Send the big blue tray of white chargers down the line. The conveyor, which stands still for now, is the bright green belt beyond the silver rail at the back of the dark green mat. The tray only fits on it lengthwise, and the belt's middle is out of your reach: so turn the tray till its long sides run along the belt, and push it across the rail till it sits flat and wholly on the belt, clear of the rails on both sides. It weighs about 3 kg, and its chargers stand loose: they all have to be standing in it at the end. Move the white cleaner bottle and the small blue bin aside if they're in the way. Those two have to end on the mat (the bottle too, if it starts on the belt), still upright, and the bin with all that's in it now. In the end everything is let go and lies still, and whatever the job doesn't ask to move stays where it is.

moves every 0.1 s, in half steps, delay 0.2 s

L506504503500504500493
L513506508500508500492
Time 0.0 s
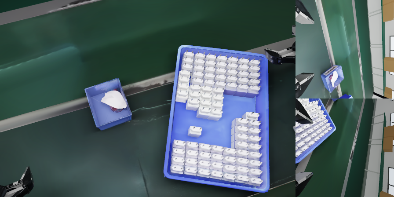C569 R587653352449558563577499564107e618639239 L417656267500558581600498501107e449648158

L527516517496516501486
L538520523495522503490
L549524531495530503487
L558530537495536503491
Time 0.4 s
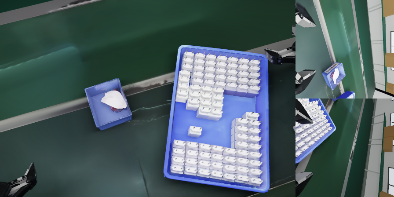C569 R587653352449558563577499564107e618639239 L420657270506559580600499494095e445647158

L562534540495538503487
L562534540493540503491
L562534540493540505487e432480540
L561532542495538505491
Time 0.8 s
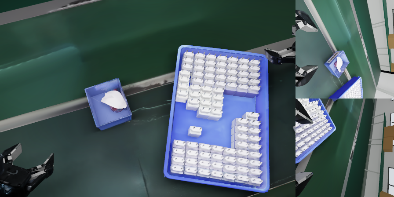C569 R587653352449558563577499564107e618639239 L432663277524562575595501469080e435644161

L561532542495538505486
L561530542495538505490
L559530542495538505487
L559530544495540505491
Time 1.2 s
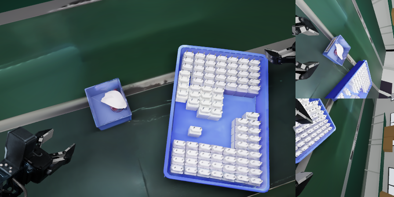C569 R587653352449558563577499564107e618639239 L444670285542566563582502443064e424640171

L557530543495538505487
L557530543495538505491
L557530543495538505489
L557528543495536505493
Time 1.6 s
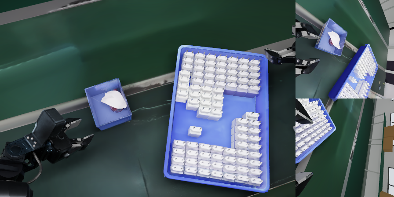C569 R587653352449558563577499564107e618639239 L455675292554569549566502425051e418639184

L550522538497530506500
L540518534497526504500
L528514524498518502500
L517510515500512502500
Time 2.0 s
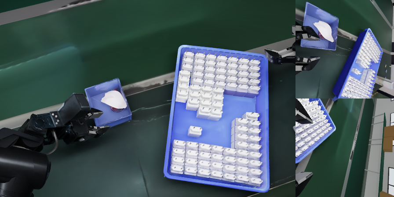C569 R587653352449558563577499564107e618639239 L468682301562572530542501409041e419638201

L509504508500506502500
L504502503
hold
hold
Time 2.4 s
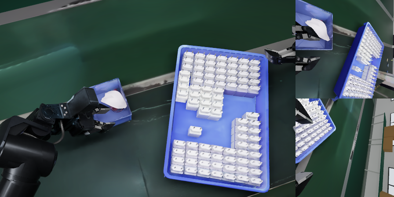C569 R587653352449558563577499564107e618639239 L471683303564573525536501407041e420637207

hold
L502510500
L506520503
L509536504
L514548503
L514548501
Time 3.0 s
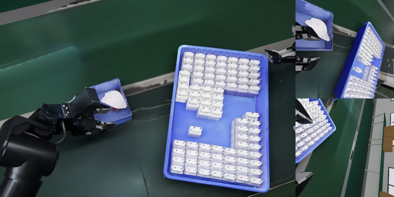C569 R587653352449558563577499564107e618639239 L471686304563573525536501407041e421638208

L512544502
L508530501
L506522499
L502510500500500500460
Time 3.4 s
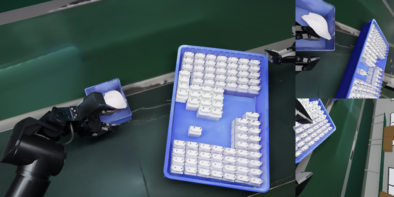C569 R587653352449558563577499564107e618639239 L474695305563573525536501407041e424640209

L502504498498500500460
L500502498500500500473
L500502500500500500493
hold
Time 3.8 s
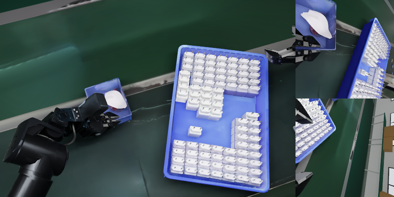C569 R587653352449558563577499564107e618639239 L474696305563573524535500406006e425640209

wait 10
L498498498
L498492498
L498480498
L497472495
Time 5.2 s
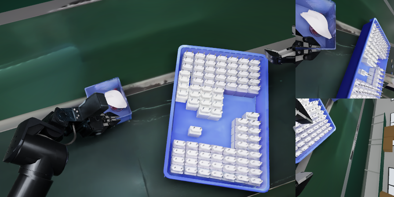C569 R587653352449558563577499564107e618639239 L474696305563573525536501407004e425640209

L486472487
L478474478
L463486459
L457492447
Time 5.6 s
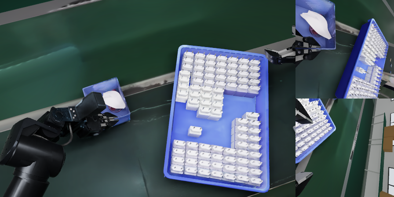C569 R587653352449558563577499564107e618639239 L474692303563574524535500406003e423639208

L450498442
L450498442
L450498442
L450498442
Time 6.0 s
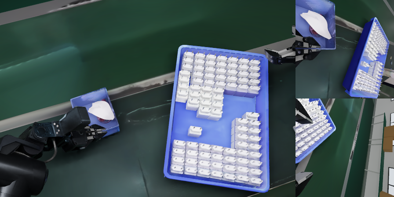C569 R587653352449558563577499564107e618639239 L464690292563574524535500406003e416636196

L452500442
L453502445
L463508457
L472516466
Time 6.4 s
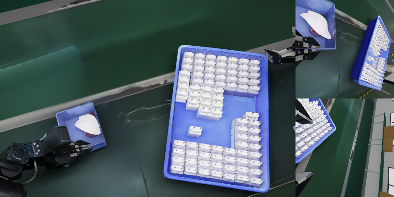C569 R587653352449558563577499564107e618639239 L454690280564573524535500406003e410632185

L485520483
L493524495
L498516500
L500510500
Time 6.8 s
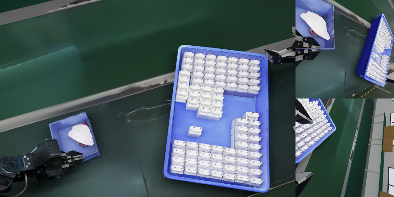C569 R587653352449558563577499564107e618639239 L449694275563573524535500406003e408629179

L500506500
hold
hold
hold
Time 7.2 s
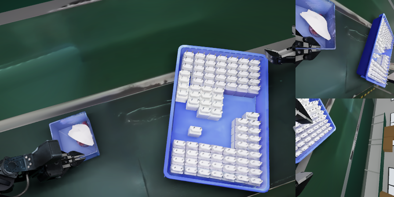C569 R587653352449558563577499564107e618639239 L449695275564573524535500406003e409630180

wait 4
R500504490500498500500 L498502498500500500514
R500508478498494498500 L498502498500500500514
R501516453498488498492 L500500500500500500527
R502522435499484496492 L500498500500500500519
R504536411495480495490 L500494500500500500515
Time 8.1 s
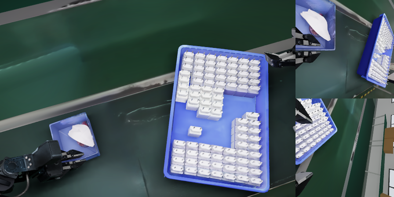C569 R587654348447559561575498566106e619638235 L449695275564573524536500407017e409630179

R505544395493474493494 L500488500500500500507
R509548386493474493493 L498476500
R510548382493474493495 L496466499
R508548381491474492494 L490452498
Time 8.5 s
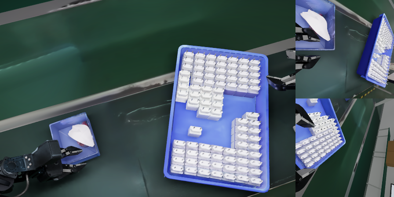C569 R587660331440561551562497578095e623636221 L449694275563574524536500407035e408629179

R509548384492474490500 L487440495
R511550384494474491500 L482438497
R515552385493474493500 L483444495
R521556388491474492500 L485460495
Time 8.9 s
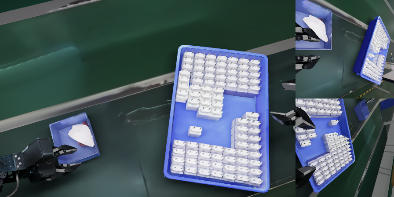C569 R588668308434566536545496589089e626630204 L447685274564573524536500407036e406625178

R528560393491474492500 L489472496
R530566402493476495500 L494484497
R533574409493480495500 L498492500
R526584424493486495500
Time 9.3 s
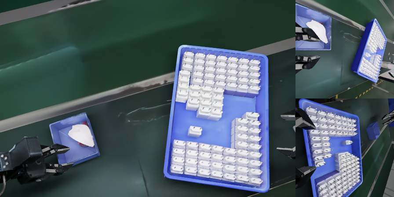C569 R591678287432570520525497597088e626624192 L444677273563574524536500407036e403621176

R522590437494490497500
R512584457496494499500
R509576473
R502552488
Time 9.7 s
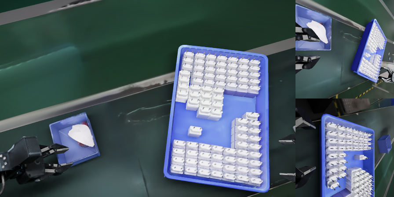C569 R596695273433573511515499599088e625622188 L444677273563574524536500407036e403621176

R501536492
R500516498
R500506500
hold
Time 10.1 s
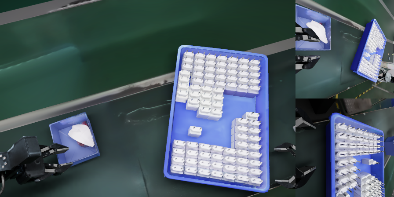C569 R597705270432573510515500599088e624625190 L444677273563573524536500407036e403621176

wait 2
R492500501
R479500502
R460498505
R450498505
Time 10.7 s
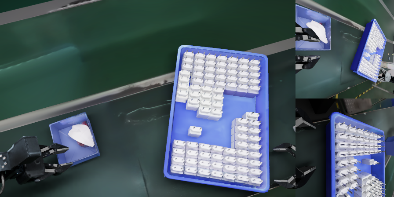C569 R596705270433573510515500599088e624625190 L444677273563573524536500407036e403621176

R455498504
R461498503
R463498503500504502500
R460496505501506504500
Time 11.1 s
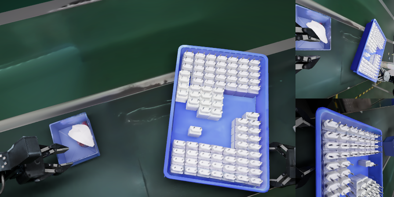C569 R589705270433574510515500599088e622626189 L444677273563573524536500407036e403621176

R455494504503508505500
R455494502503510505500
R451494501503510507500
R453494501501512506500
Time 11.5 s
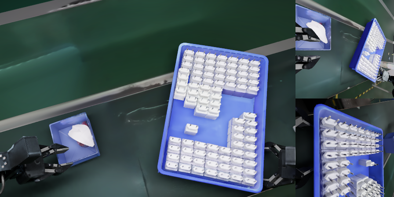C569 R583706271434574514520500598089e619628186 L444677273563573524536500407036e403621176

R455494502501514506500
R453494503503514505500e494494487
R450494505503512505500e501492492
R451492501501510506500
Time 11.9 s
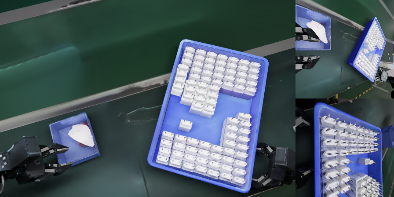C569 R576706271434572521530500595090e614629183 L444677273563573524536500407036e403621176

R452494505501512506500
R453494512501512506500e496502499
R450490517503510507500e505502507
R450490517503508505500
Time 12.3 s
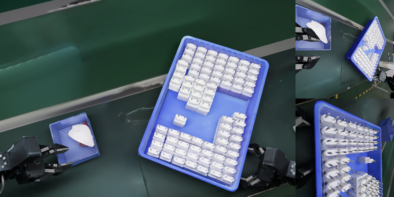C569 R569706272436571527540500592090e613628181 L444677273563573524536500407036e403621176

R450490519503508505500
R449488523503510505500e498512512
R452488528503510505500e503510517
R454488526505506505500
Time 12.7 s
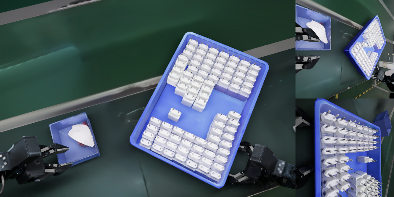C569 R562706275437571533547501588090e612630181 L444677273563573524536500407036e403621176

R456488528505508505500
R454486530505508507500
R453484534505506507500e501518527
R455484536505506505500e506516532
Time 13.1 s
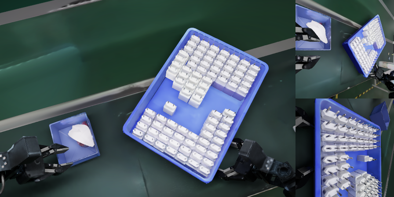C569 R555707279439570537553500585090e611632184 L444677273563573524536500407036e403621176

R457484537506504503500
R457482537505506505500
R459482537505506507500
R458482539505506505500e496520530
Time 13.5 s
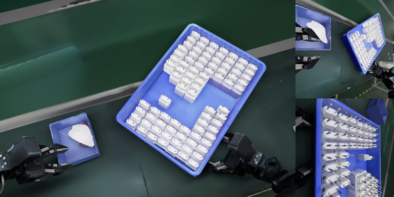C569 R549707284441570541558500582090e610636188 L444677273563573524536500407036e403621176

R460484541505508505500e500518535
R458484539505506505500
R460484541505506505500
R462486542505506505500
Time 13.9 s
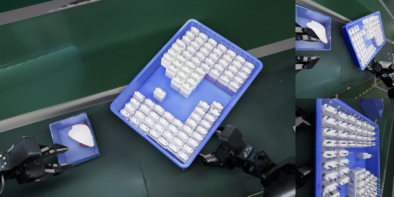C569 R544707290443568545563501578090e607640193 L444677273563573524536500407036e403621176

R466486542506506503500e492518533
R468486541506508503500e495516536
R468484541506506503500
R466484542505506505500
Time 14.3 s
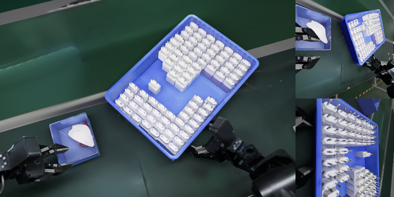C569 R538707296445568549567501574089e604644197 L444677273563573524536500407036e403621176

R463484544505506505500
R463486544505508505500e485518538
R465486544505508505500e490514541
R471486546506506503500
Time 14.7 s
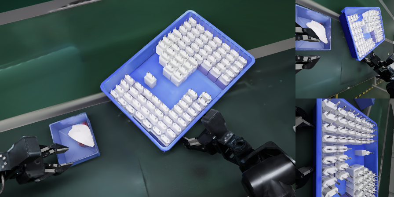C569 R534707302447567552571500571090e600647202 L444677273563573524536500407036e403621176

R471486546506506503500
R465486557506510503500e473518546
R462480560507510505500e479516549
R447478586507514505500e464524571
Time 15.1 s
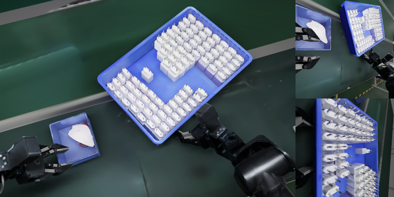C569 R531707306449566555574501567089e598649208 L444677273563573524536500407036e403621176

R452472574509508504500
R467480555508508503500
R469488547504508503500
R471486547504508503500e485506546
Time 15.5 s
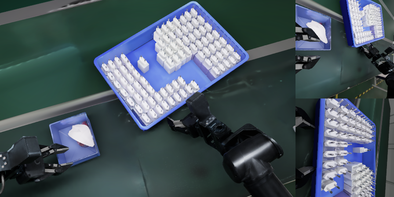C569 R524706317453564560579500562089e593652216 L444677273563573524536500407036e403621176

R475484548505508505500e495502548
R479484549506506503500
R478484551506508503500
R476484553506508503500
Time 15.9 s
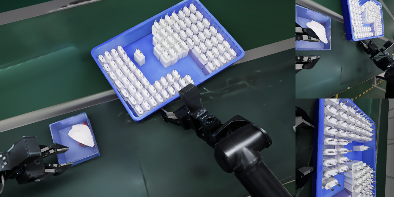C569 R520707323456564563582501557090e590653222 L444677273563573524536500407036e403621176

R478484551506508503500e487500546
R478482551506508503500e492496551
R482482554506508501500
R484480556504508501500
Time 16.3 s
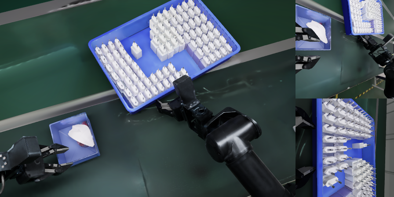C569 R517707332460563566586501551090e585654229 L444677273563573524536500407036e403621176

R484480556504510503500
R485480558506510503500e489492549
R489480559506510503500e496490552
R493480560506508499500
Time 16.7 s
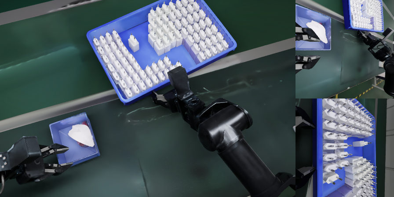C569 R514707339464564568589501547090e580653236 L444677273563573524536500407036e403621176

R491478559506510501500
R489478557506510501500
R493478560506510501500e489484549
R494478564506512501500e492482555
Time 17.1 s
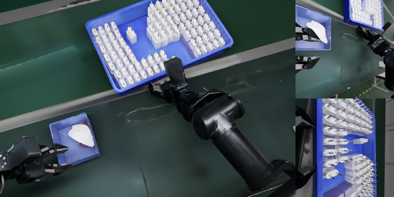C569 R512707348468564570591500541090e578652243 L444677273563573524536500407036e403621176

R497474573508510499500
R493474594508516501500e472472574
R488460575509512504500e490474563
R492464596510516502500e485466583
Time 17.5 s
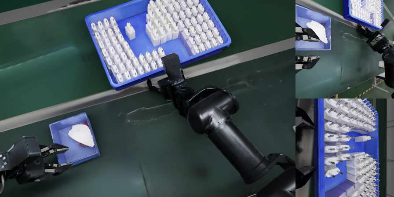C569 R512710351471565570592500538089e575651247 L444677273563573524536500407036e403621176

R498464575509508498500
R496474542506504501500
R495482529
R499482526504504503500
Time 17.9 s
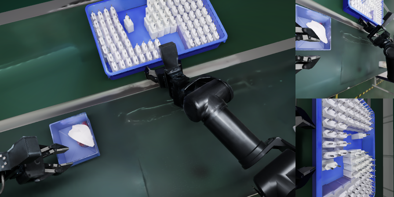C569 R510707361475563573595500533090e573647256 L444677273563573524536500407036e403621176

R501480527504504503500e507486526
R503482529504504501500e511484528
R505480527506502499500
R504480521506504501500
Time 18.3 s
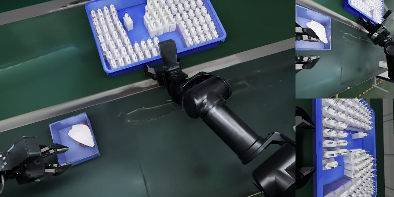C569 R509707363476564573595501531090e572646259 L444677273563573524536500407036e403621176

R503482517506502501500
R503482517506502501500
R503482517
R500500500500500500500
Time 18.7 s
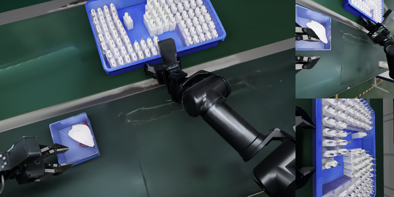C569 R510707364476564573595500531090e573645261 L444677273563573524536500407036e403621176

hold
R500498500
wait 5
R503494492
R507492483
R515486462500500500506
R523480443498500500506
R531462432498498500513e570512460
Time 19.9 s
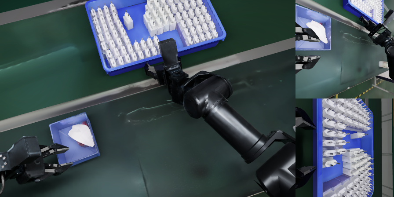C569 R510705362476563574595500531089e576646258 L444677273563573524536500407036e403621176

R540446428498498500510e577506457
R543438433500498500510
R541438434500500500505
R531456451
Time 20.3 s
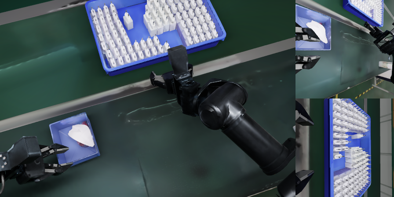C569 R517694349476563574595500531102e588648251 L444677273563573524536500407036e403621176

R521472465
R510490481
R503500492
R501504496
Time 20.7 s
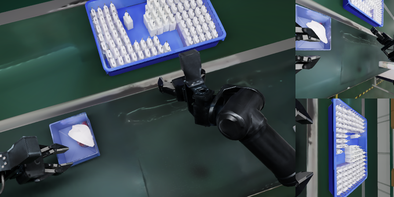C569 R522685341477563574595499530106e595648245 L444677273563573524536500407036e403621176

R501504496
R499504496
R498504498
hold
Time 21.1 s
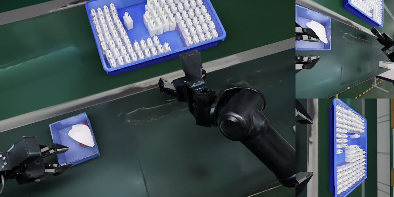C569 R523685341477563574595499530106e596648245 L444677273563573524536500407036e403621176

hold
hold
hold
hold
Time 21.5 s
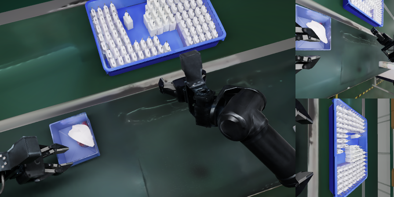C569 R523685340477563574595499530106e596648245 L444677273563573524536500407036e403621176

hold
hold
hold
hold
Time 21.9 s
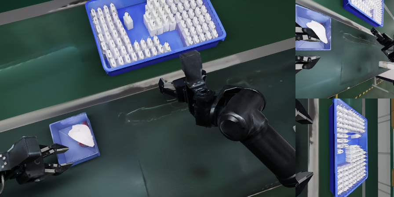C569 R523686340477563574595499530106e596648244 L444677273563573524536500407036e403621176

done
